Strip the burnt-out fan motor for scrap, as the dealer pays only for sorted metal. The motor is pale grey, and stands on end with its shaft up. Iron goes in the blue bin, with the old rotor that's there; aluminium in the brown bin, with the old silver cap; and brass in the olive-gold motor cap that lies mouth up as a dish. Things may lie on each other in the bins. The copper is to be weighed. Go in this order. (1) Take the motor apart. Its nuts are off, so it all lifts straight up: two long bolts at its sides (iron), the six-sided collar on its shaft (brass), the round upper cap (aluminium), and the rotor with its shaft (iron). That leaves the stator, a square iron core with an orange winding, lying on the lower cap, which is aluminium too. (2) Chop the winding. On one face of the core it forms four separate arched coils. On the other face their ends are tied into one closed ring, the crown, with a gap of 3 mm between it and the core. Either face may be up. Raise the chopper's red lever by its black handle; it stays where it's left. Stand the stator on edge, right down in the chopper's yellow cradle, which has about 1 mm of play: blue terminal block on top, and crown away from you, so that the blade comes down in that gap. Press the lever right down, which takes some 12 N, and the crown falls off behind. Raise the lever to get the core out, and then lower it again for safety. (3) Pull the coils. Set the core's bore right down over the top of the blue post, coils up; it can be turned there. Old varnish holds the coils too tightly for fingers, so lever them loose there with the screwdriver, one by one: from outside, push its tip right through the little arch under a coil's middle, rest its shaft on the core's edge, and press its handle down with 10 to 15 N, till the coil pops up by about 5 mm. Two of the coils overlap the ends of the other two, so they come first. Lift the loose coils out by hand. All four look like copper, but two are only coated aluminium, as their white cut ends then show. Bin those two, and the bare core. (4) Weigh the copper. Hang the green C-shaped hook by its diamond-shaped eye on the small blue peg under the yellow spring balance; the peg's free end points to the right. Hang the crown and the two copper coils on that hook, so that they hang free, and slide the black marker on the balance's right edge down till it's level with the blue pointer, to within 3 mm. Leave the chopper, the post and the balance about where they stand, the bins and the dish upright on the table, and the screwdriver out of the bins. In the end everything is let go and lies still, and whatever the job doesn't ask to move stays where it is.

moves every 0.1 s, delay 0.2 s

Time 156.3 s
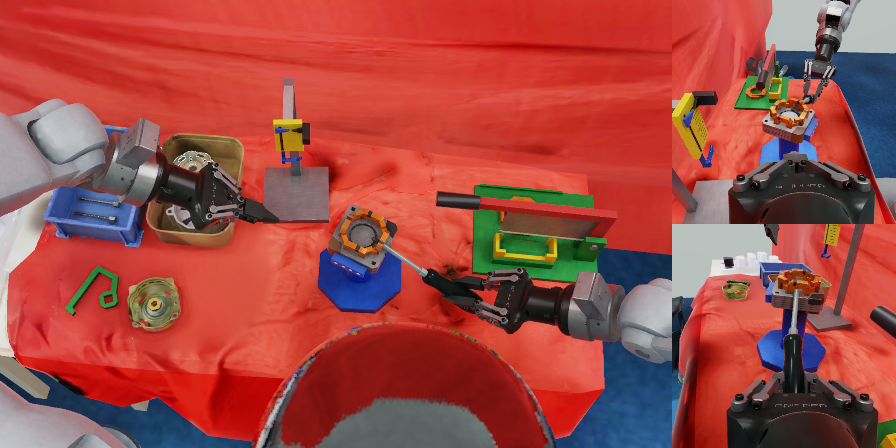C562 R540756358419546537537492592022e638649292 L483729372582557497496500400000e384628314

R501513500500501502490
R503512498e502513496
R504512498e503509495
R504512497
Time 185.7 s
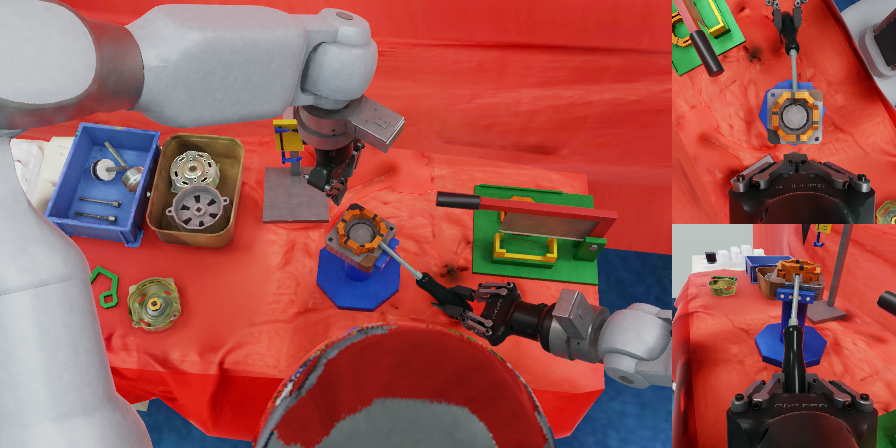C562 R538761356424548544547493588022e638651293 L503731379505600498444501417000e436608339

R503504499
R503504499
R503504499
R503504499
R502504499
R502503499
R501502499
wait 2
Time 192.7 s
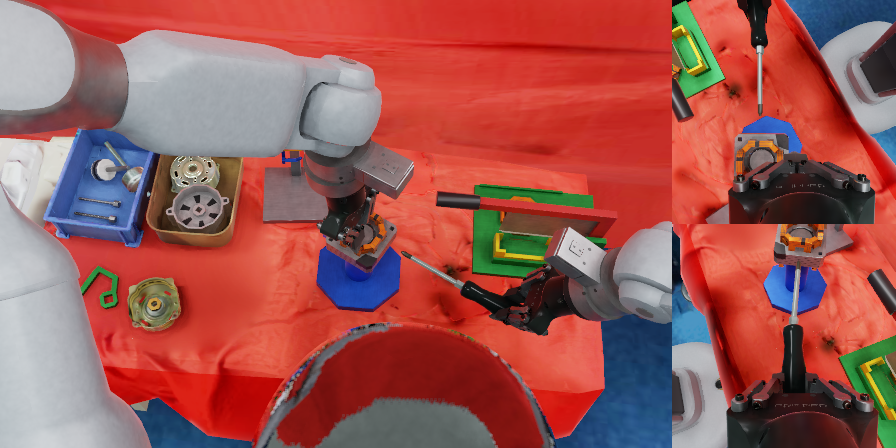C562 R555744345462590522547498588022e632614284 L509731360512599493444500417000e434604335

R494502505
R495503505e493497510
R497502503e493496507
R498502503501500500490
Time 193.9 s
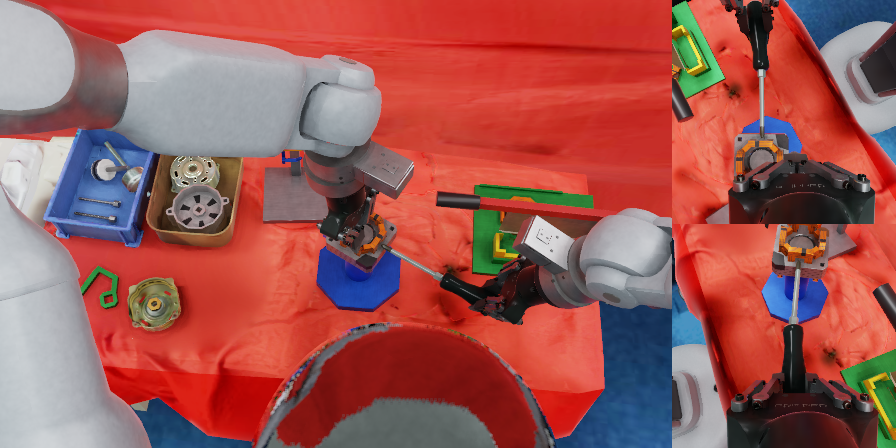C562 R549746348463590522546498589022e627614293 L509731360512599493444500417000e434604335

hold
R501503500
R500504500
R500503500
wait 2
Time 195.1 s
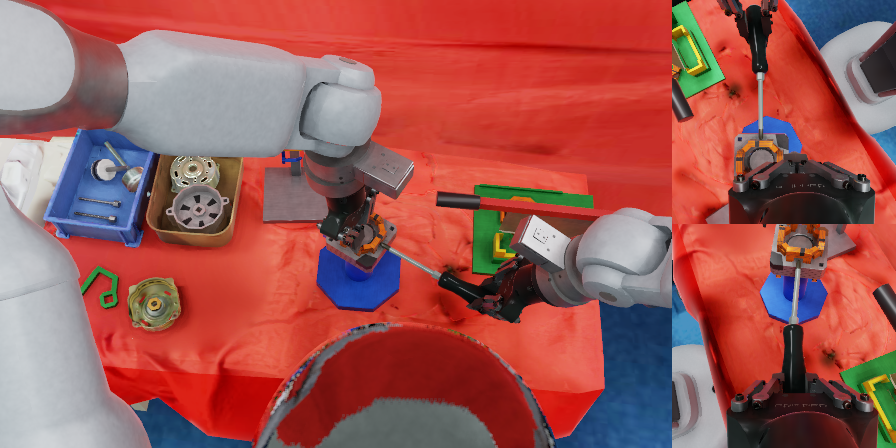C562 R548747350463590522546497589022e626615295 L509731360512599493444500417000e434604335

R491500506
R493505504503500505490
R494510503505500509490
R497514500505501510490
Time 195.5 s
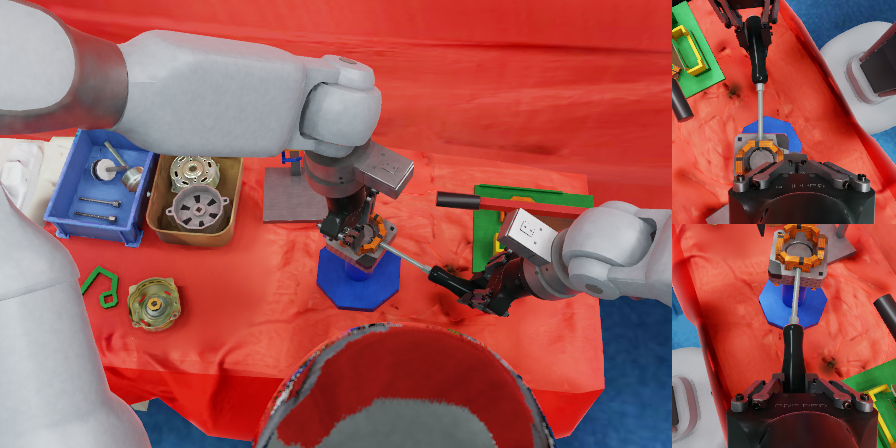C562 R544748352460589524546496589022e626617297 L509731360512599493444500417000e434604335

R497513502506501511490
R497514501506501511490
R496513502507501511490
R496513503507500511490
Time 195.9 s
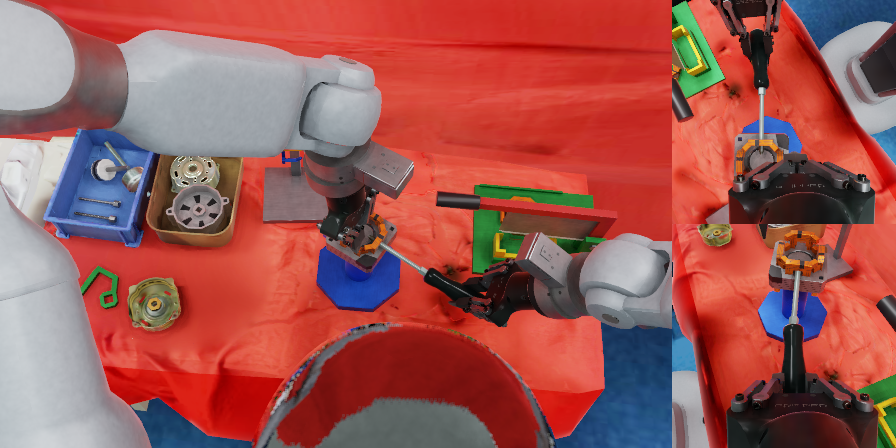C562 R543753353447579532546496588022e631626295 L509731360512599493444500417000e434604335

R496513503506500511490
R496512503506501510490
R497511502505501508490
R498510501503501507490
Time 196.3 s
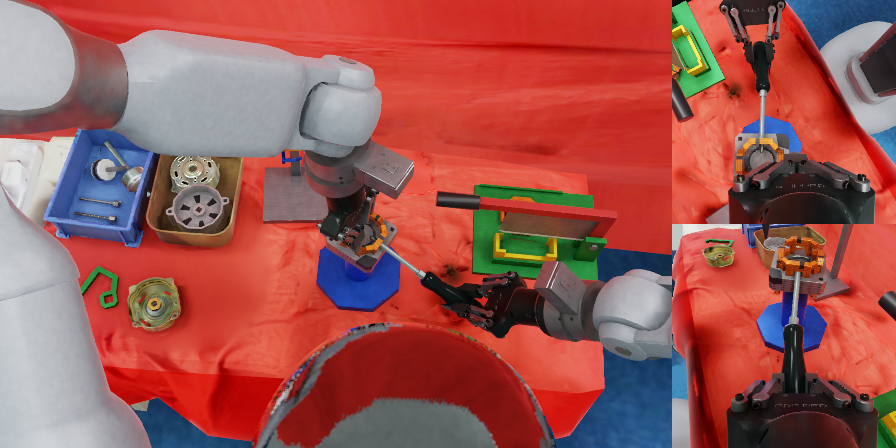C562 R540758354436566539547494588022e635636294 L509731360512599493444500417000e434604335

R500507501501501503490
R500506500501500502490
R500507501502500503490
R500509501502501504490
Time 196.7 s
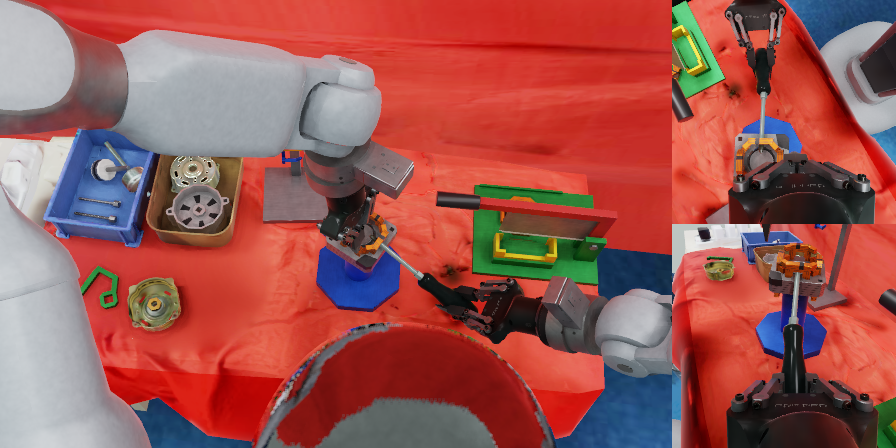C562 R539759355431559542548494588022e636642295 L509731360512599493444500417000e434604335

R499509501502501504490
R500509501502500503490
R501508500
R502506499
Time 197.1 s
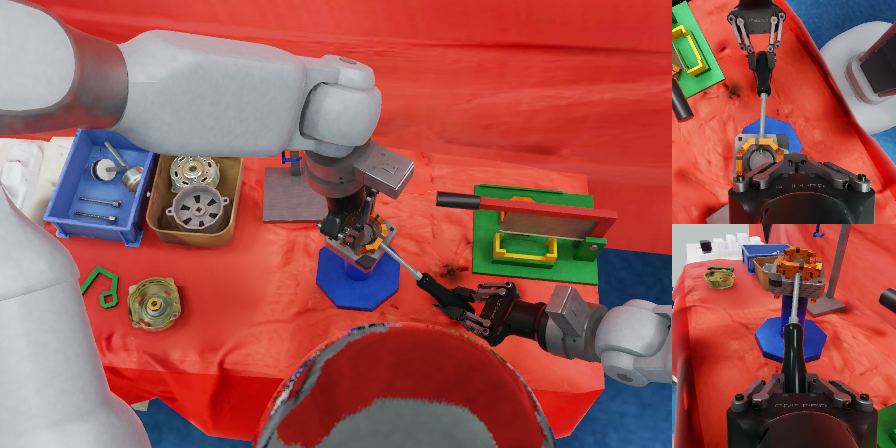C562 R538761356427553544548493587022e636646296 L509731360512599493444500417000e434604335

R502505499
R502503499
R502503499
R502503499
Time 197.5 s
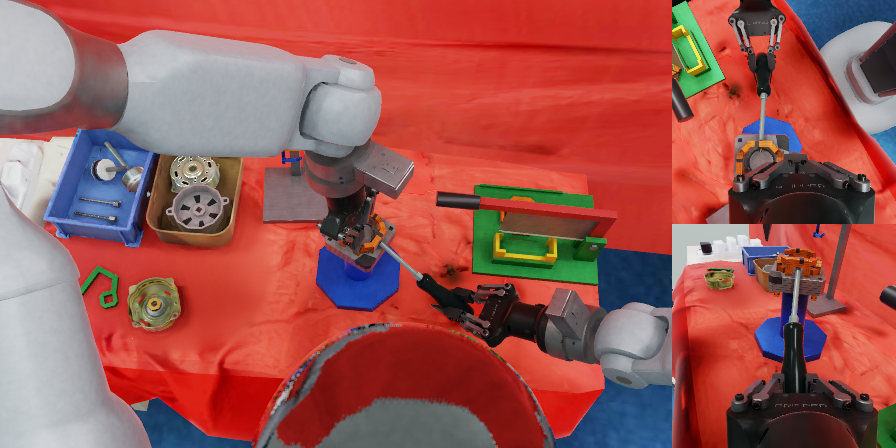C562 R538762356427553544548493587022e636647296 L509731360512599493444500417000e434604335

R502503499
R502503499
R502503499
R501502499
R501502499
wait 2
R505497496498501496490
R510493493495501492490
R509486493495500491490 L489506507
R507482495496500492490 L477512514
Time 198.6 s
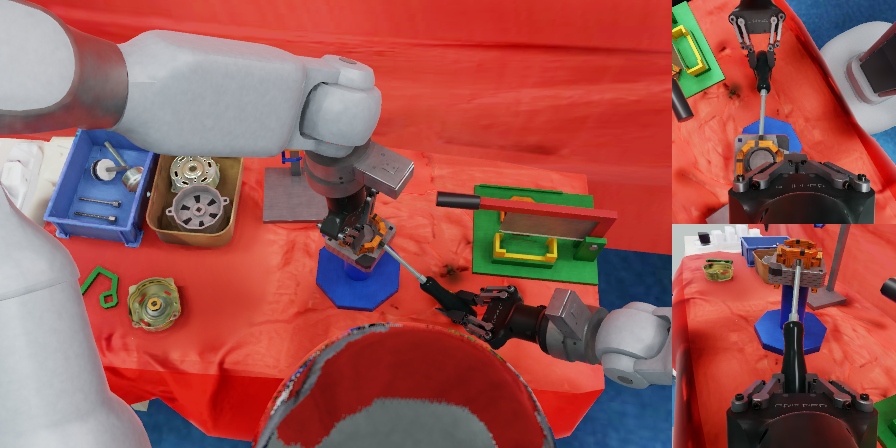C562 R541763354432560542549494587022e636643295 L509731360512599493444500417000e433604335

R507481494495500492490 L478517513
R507479493494500491490 L488518508
R507478494495499491490 L496519504
R506478494495499491490 L498520502
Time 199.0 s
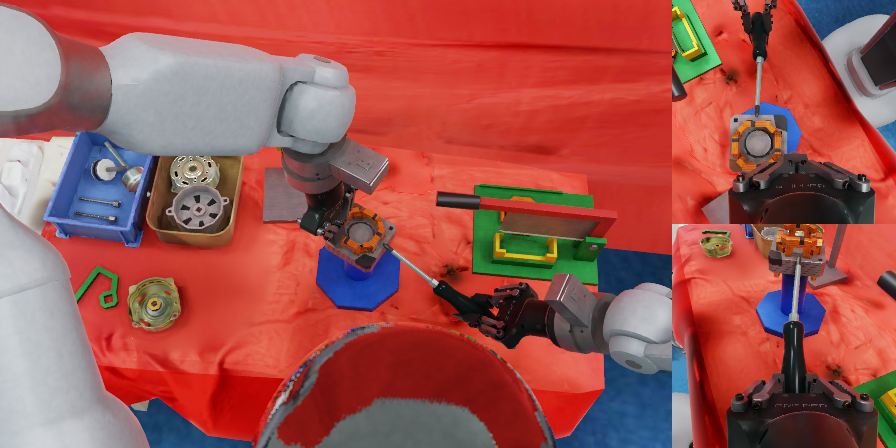C562 R547759351443574536548495587022e636633291 L502737364512599492444500417000e430607336

R508476493494499491490 L498516504
R508473492494499490490 L496512507
R511472493494500489490 L495506513
R510471491494499489490 L494503516
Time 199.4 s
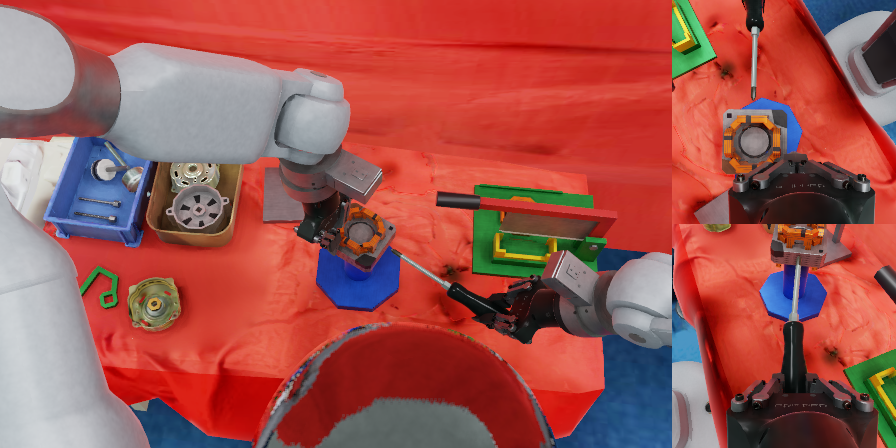C562 R553752347456586527548496588022e634621288 L501743365512599492444500417000e431610339

R504481496497499495490 L495501518
R496491501 L496501520
R496496501 L500500522
R496496502 L502500521
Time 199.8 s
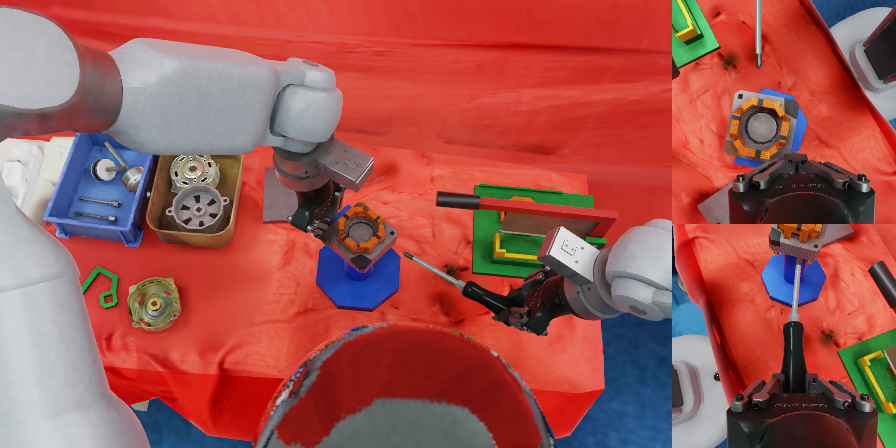C562 R557746344465591521547497588022e631613285 L499744371512599492444500417000e431611340

R496496502 L506500520
R496496502 L508500519
R496496502 L511500517
R496496502 L513500515
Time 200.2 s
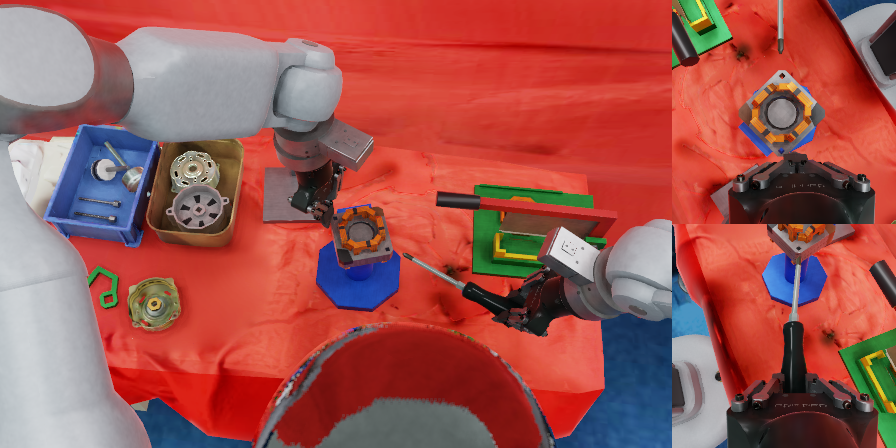C562 R557746344465591521547498588022e631613285 L500744378511599492444500417000e434613341

R497497501 L514500511
R497498501 L513500509
R498499500 L511500506
L510500505
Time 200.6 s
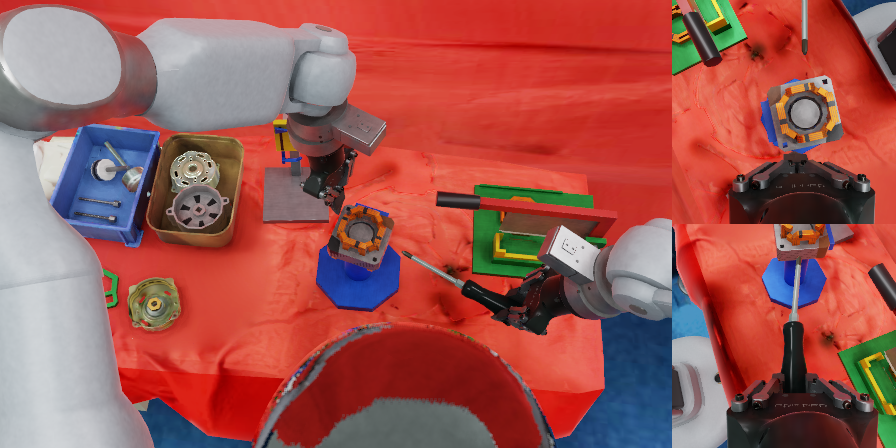C562 R556745344464591522547497588022e631613285 L504744383512599493444500417000e438615343

L503496501
Re497496502 L496491497e488499498
Re497496502 L496485497e487495496
L499483498
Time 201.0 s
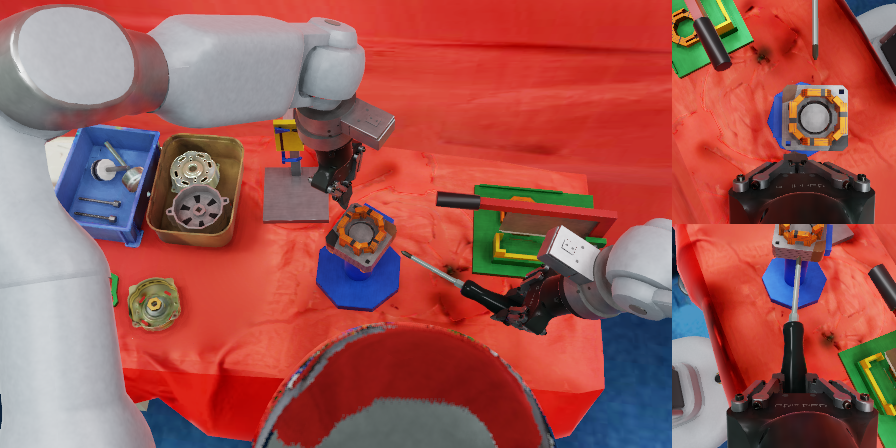C562 R556745344464591522547497588022e631612285 L505742383512599493444500417000e439615343

L501484500
L500488500
L500491500
L500492500
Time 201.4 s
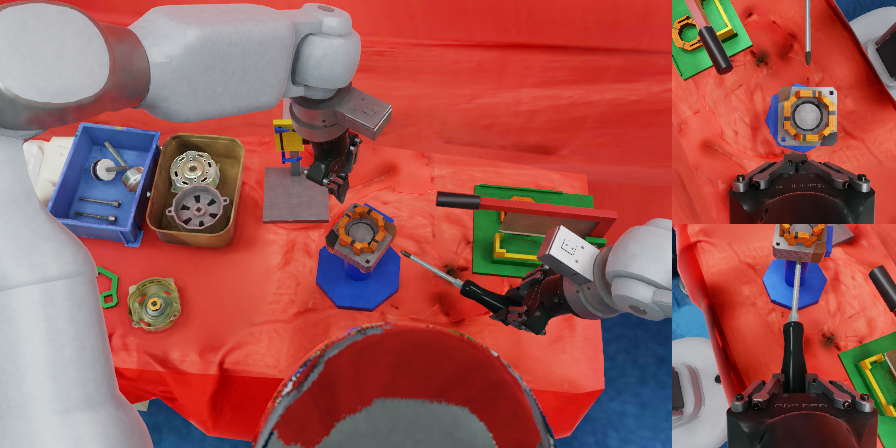C562 R556745344464591522547497588022e630612286 L504736383512599492444500417000e436613341

L500493500
L500494500
L500495500
L500495500
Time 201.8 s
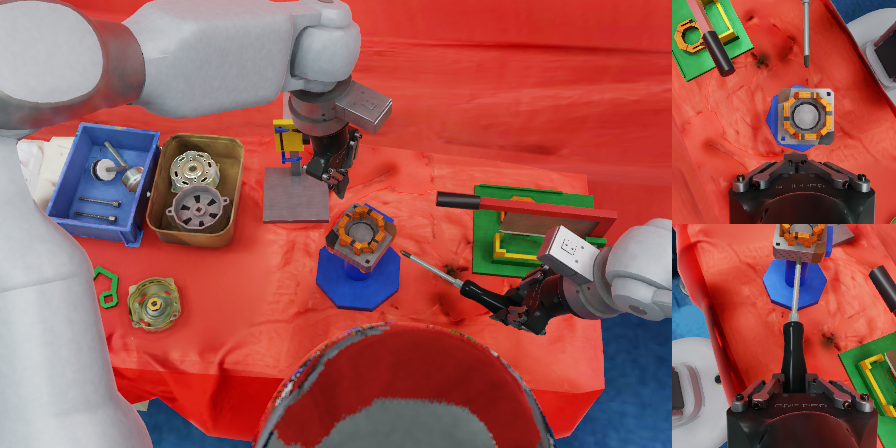C562 R556745344464591522547497588022e630612286 L504733382512599492444500417000e436611340

L500495500
L500496500
hold
Le496503501
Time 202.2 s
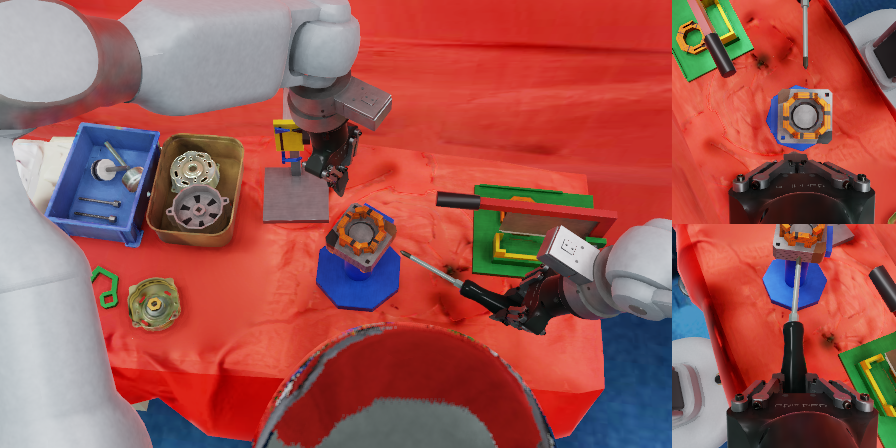C562 R556745344464591522547497588022e630612286 L504731382512599493444500417000e435610340

Le496503501
hold
hold
hold
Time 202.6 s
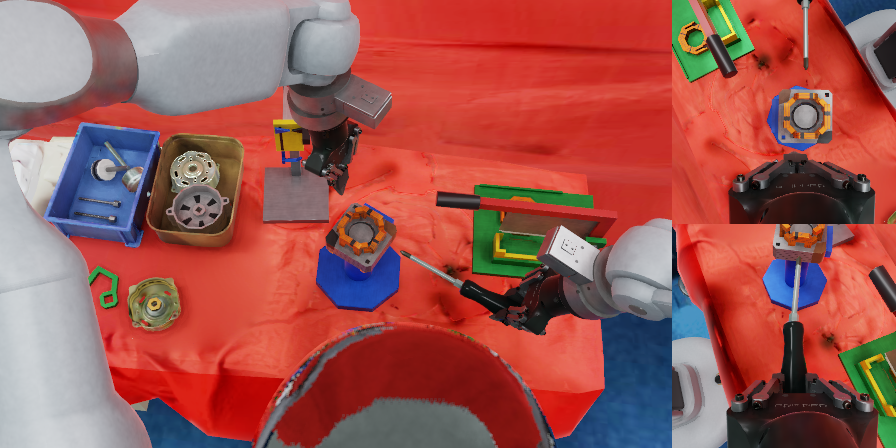C562 R556745344464591522547497588022e630611287 L504731383512599493444501417000e434611340

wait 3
R495501503499500498490
R491502506498500496490
R493502505
R495502504
R495503504
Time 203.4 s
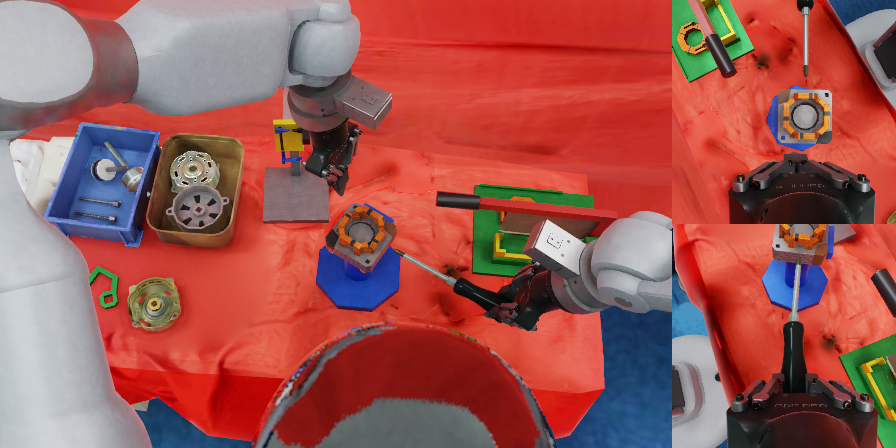C562 R553745346467592521546497589022e627611290 L504731382512599493444500417000e434611340

R494503505500500501490
R496503504
R497502503e495498506
R497502503e494498506
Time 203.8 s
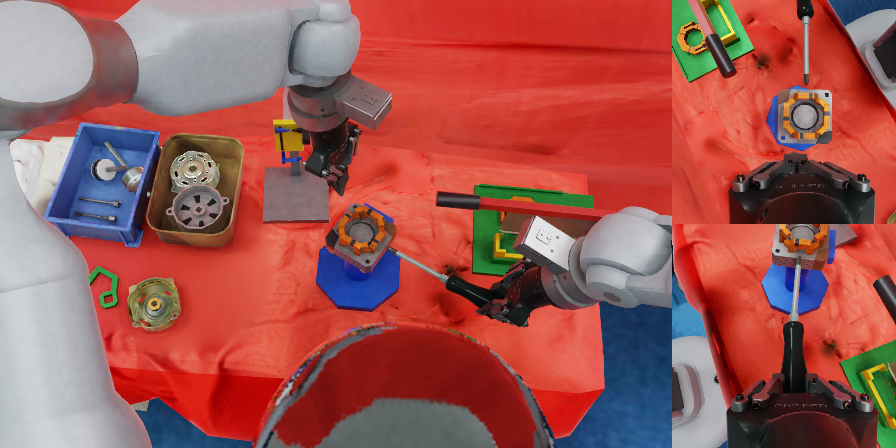C562 R551746347466592520547498588022e626611293 L504731382512599493444500417000e434611340

R498504503501500500490
R498505503
R498506501
R500504501
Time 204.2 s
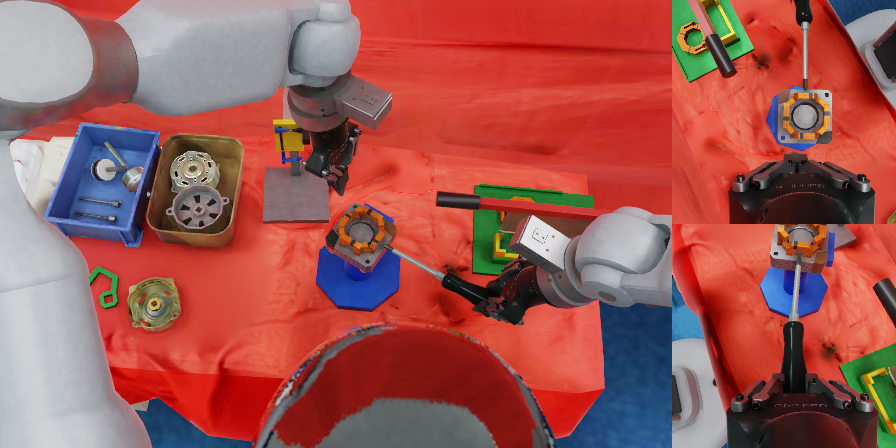C562 R550747348466591521547497588022e625611295 L504731382512599493444500417000e434611340

R501502501
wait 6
R498501501
R496502503
R493501504
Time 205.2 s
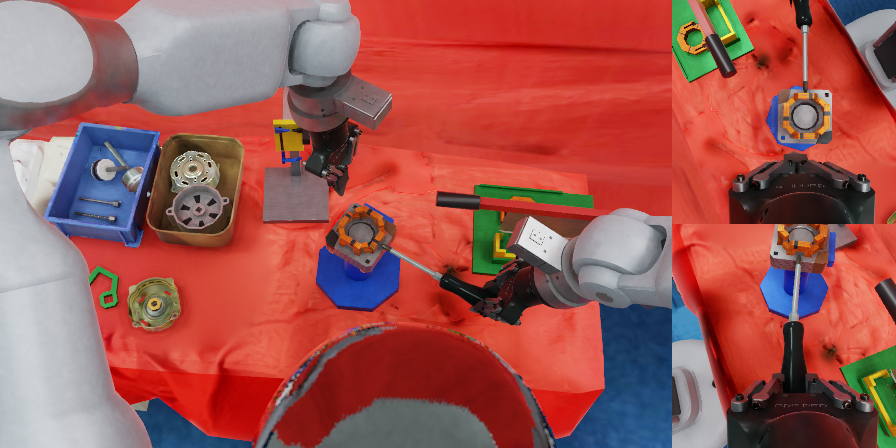C562 R549748349466591521547497588022e624612296 L504731382512599493444500417000e434611340

R492500505
R491500505500500501490
R491500506
R492505505503500506490
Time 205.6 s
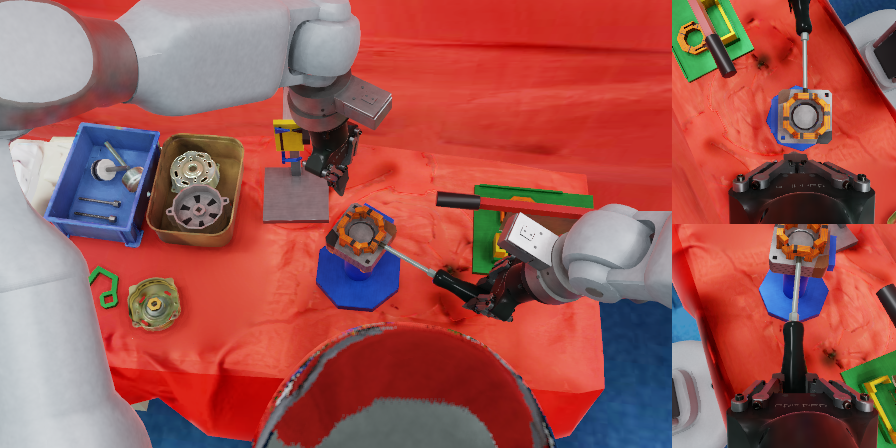C562 R547748350466591521547497588022e623614298 L504731382512599493444500417000e434611340

R493509504506500509490
R496514501506501511490
R495513501507501511490
R495513502507501511490
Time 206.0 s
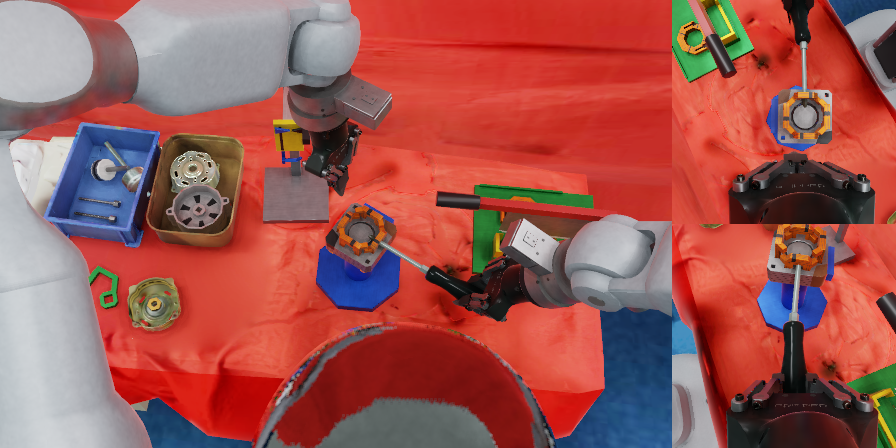C562 R544752352456586527546496589022e626619298 L504731382512599493444500417000e434611340

R494512502506501511490
R494512503506501511490
R494512503507500511490
R495511503506500511490
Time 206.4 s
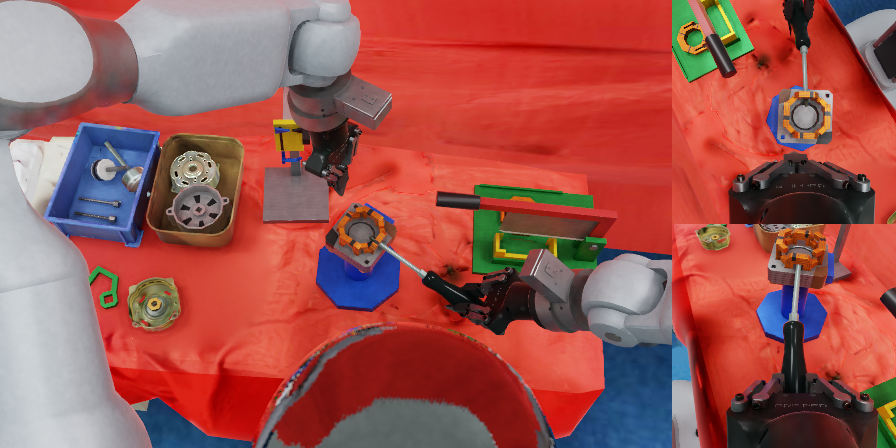C562 R542757353444575535548494588022e632630297 L504731382512599493444500417000e434611340

R496510503505501509490
R497509502504501506490
R499506501502500503490
R499506500501500503490
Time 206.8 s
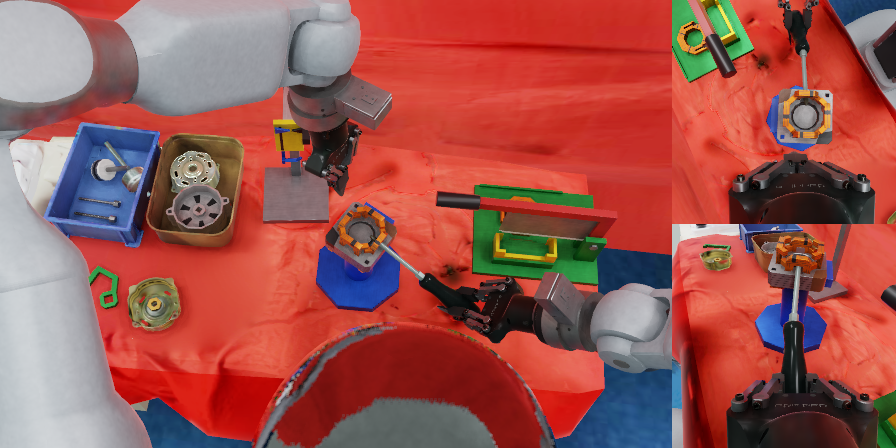C562 R540761355435563541548493587022e634638297 L504731382512599493444500417000e434611340

R499507501502500504490
R498507501502501504490
R499508501502501503490
R499508501502500504490
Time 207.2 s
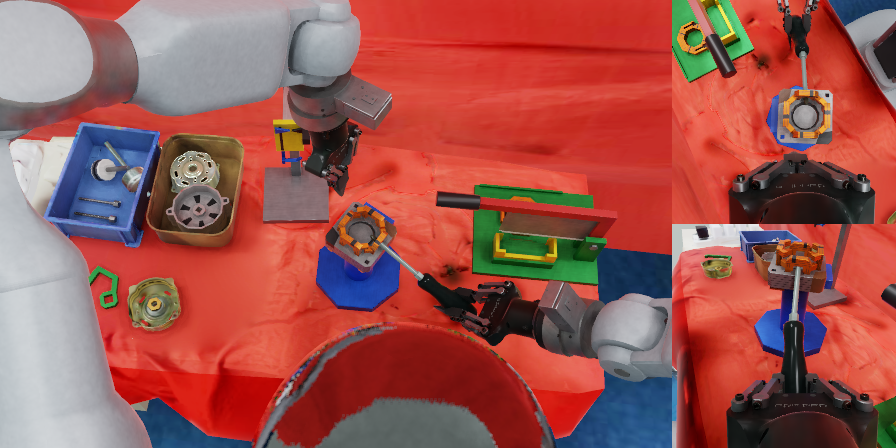C562 R539762356431558543549493587022e634643298 L504731382512599493444500417000e434611340

R500507500
R501506499
hold
hold
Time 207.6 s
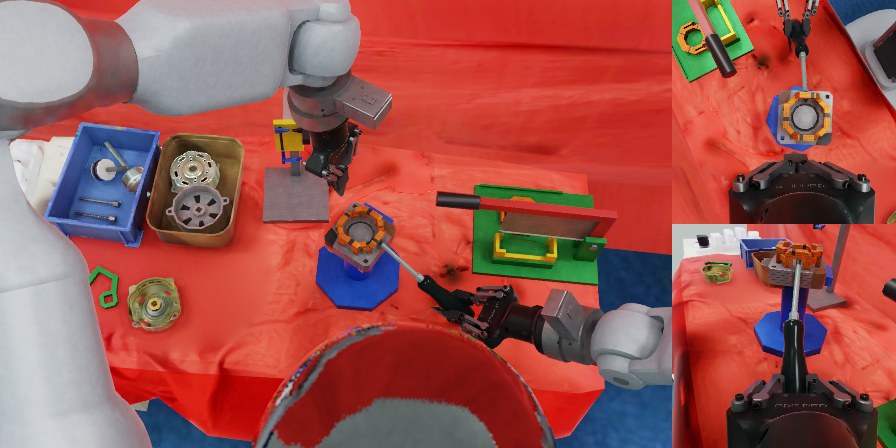C562 R538764356429555544549493587022e634646298 L504731382512599493444500417000e434611340

hold
R505496497498501495490 L498501486
R510492493495501491490 L496502471
R511488492494500490490 L495503463
R510486493494500491490 L494504462
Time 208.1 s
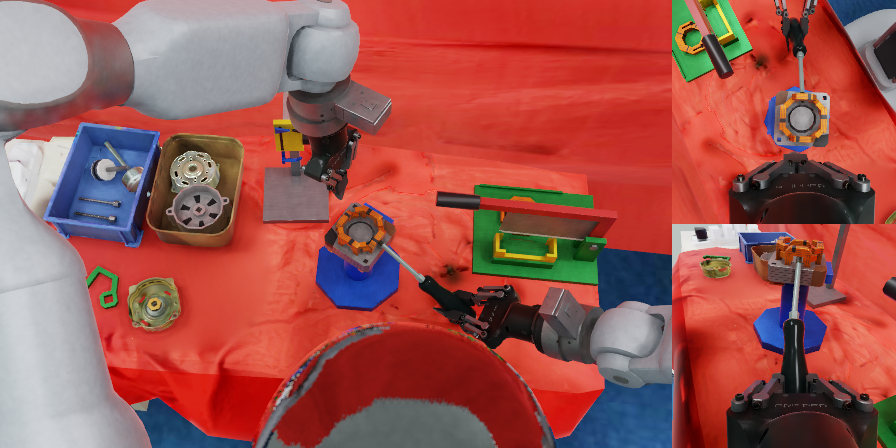C562 R541763354434562543549493587022e634642297 L503732378512599493445501416000e432610339

R510485493494500491490 L494510470
R510483492494500491490 L494517477
R510482492494500491490 L496520488
R509481492494499490490 L498520494
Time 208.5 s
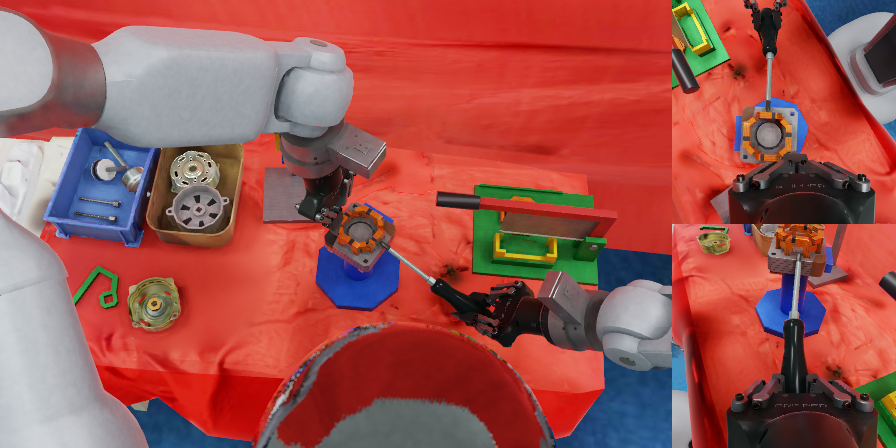C562 R546759351444575536548494587022e634631294 L502735366512599493445501417000e428609337

R511479492494499490490 L499518500
R512476491494500490490 L498517503
R514475491493500489490 L495509509
R514473490493499488490 L494503514
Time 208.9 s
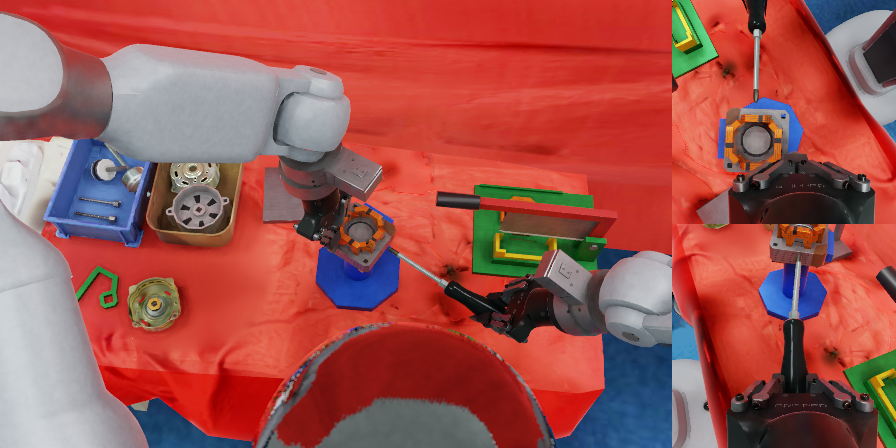C562 R553753347458586527548496588022e631619291 L501743365512599493444500417000e428612339

R507482496497499493490 L495500518
R499492500 L495500519
R498498499 L499499521
R498498499 L501499520
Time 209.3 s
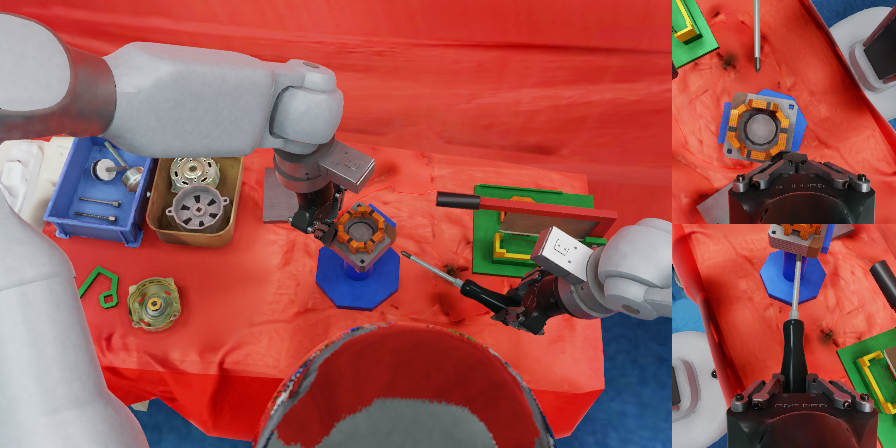C562 R557746345467592522546496588022e628610289 L499744370512599492444500417000e429614340

R498498500 L505499519
R498498500 L507499519
R498498500 L510499517
R498498500 L512499516
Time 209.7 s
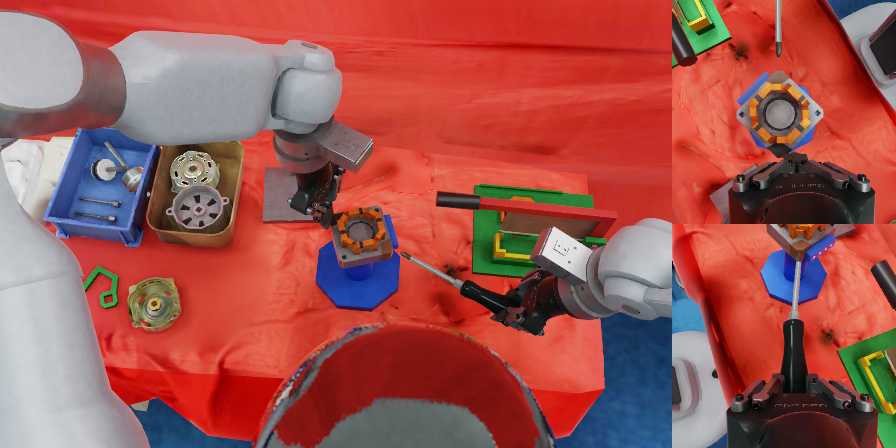C562 R557746344467592522546496588022e628610289 L499744377511599492444500417000e432616342

R498498500 L514499513
R499498500 L515499511
L516499508
L517499507
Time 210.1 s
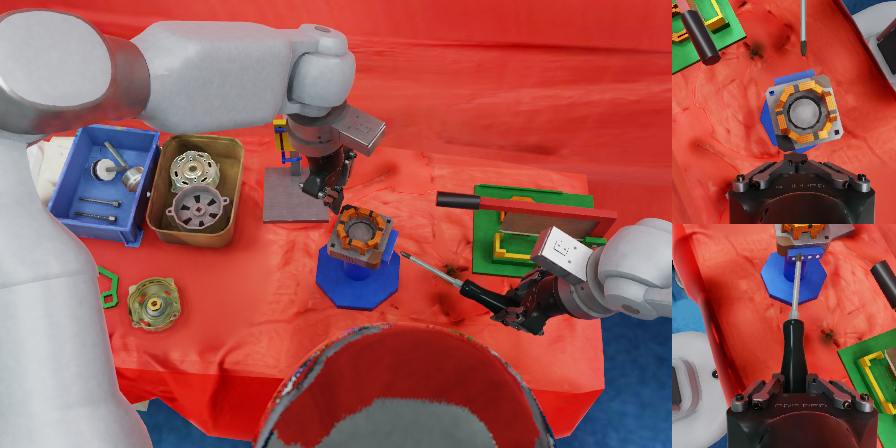C562 R556746344467592522546496588022e628610289 L504744383511599493444500417000e437617344

L518499505
L518499502
L518500499
L518500497
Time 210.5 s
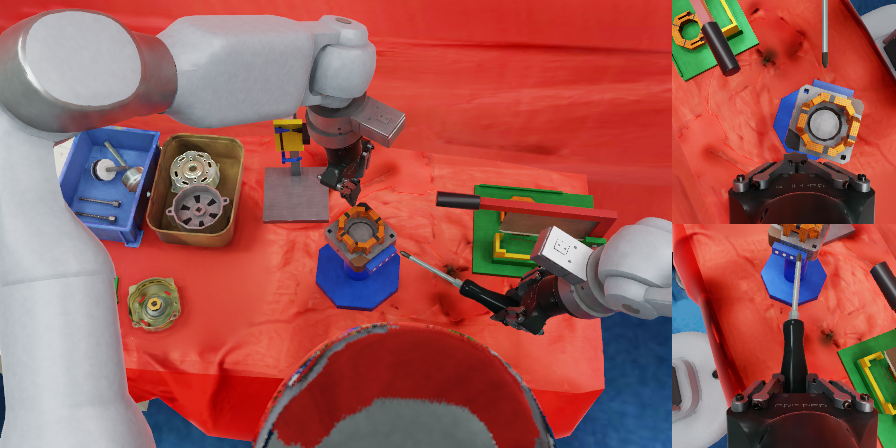C562 R556746344467592522546496588022e628610289 L510744385512599493444501417000e442619345

L517500494e503508503
L516500491e501509503
L515500488
L513500487
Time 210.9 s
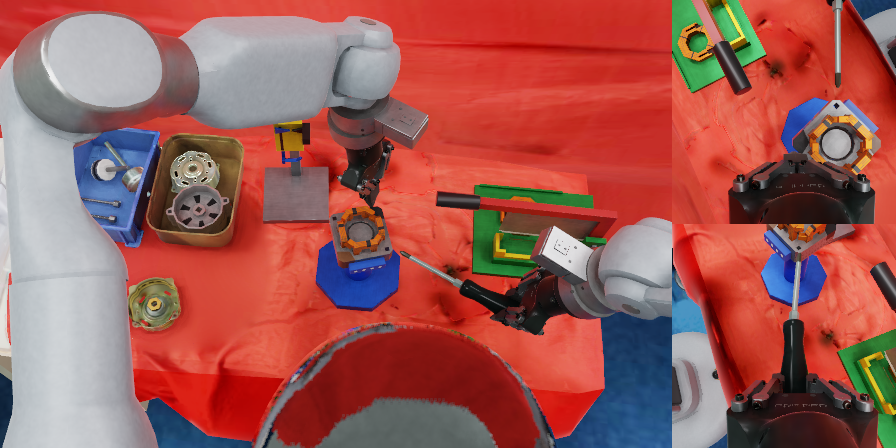C562 R556746344467592522546496588022e628610288 L517744384512599493445501417000e445621346

L511501485
L508501486
L505501487e495505501
L504500489e494506502
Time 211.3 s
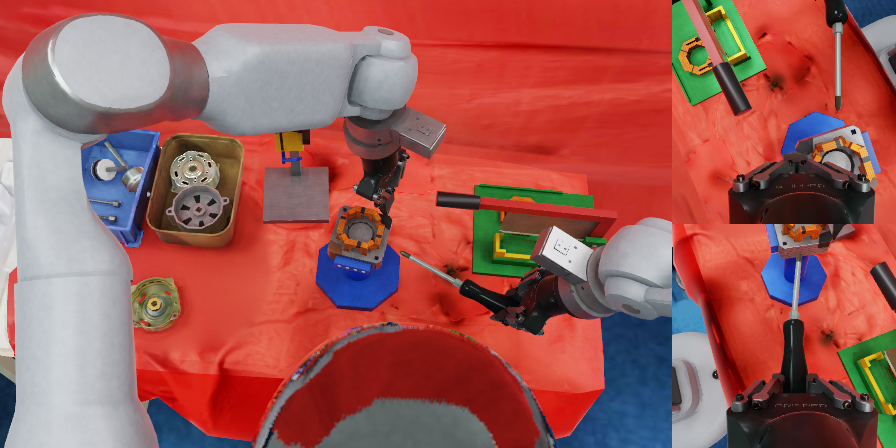C562 R556746344467592522546496588022e628610288 L522744380512599493445501417000e446622347

L500496495
L497491502
L496485505
L498482504
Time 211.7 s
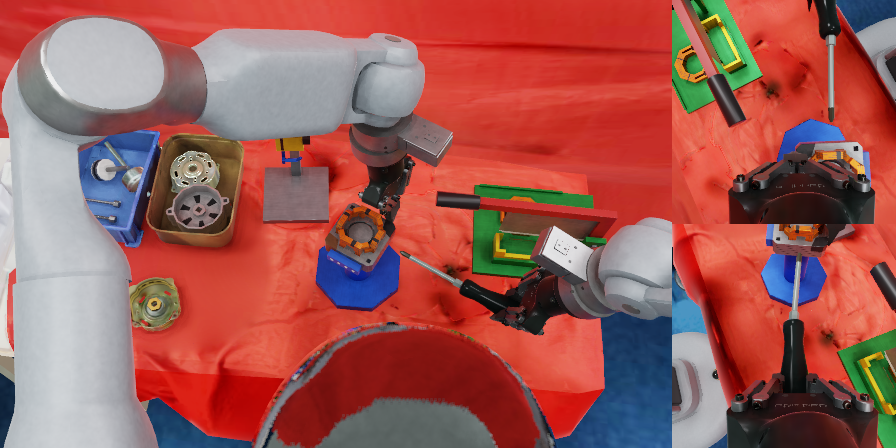C562 R556746344467592522546496588022e628610288 L522742378512599492444500417000e445622347

L500483503
L500486501
L500489501
L500491501e494500499
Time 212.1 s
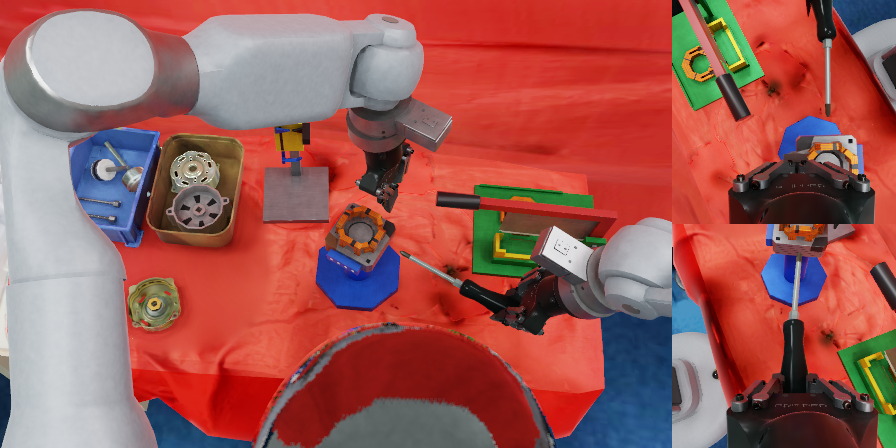C562 R556746344467592522546496588022e628610288 L522736379512599493444500417000e443620346

L500493501e494501500
L500495500
L500495500
L500494501
